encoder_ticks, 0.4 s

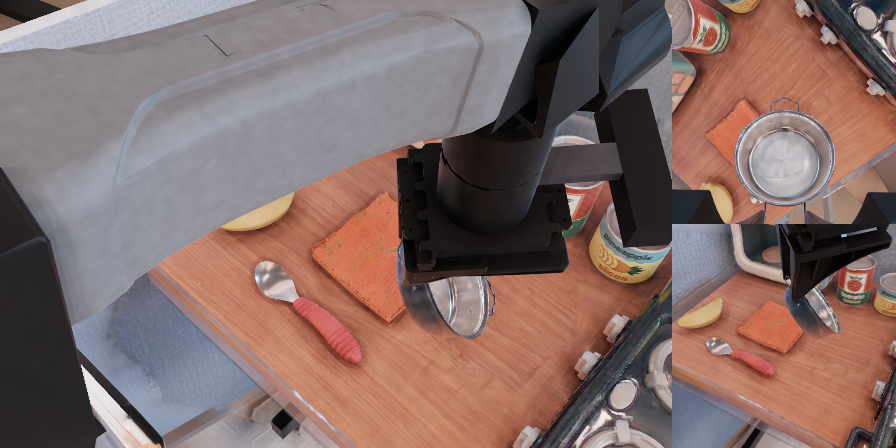R joints -9 89 79 -70 -5 37, 277 -1 158, 18 6 -98, -70 -70 -17, 33. Camera 33 -156 593, 42 40 -81, 68 -73 0
1946,3059,2949,1249,1987,2469,33

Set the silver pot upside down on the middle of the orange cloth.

1883,3200,3071,1135,1742,2681,27
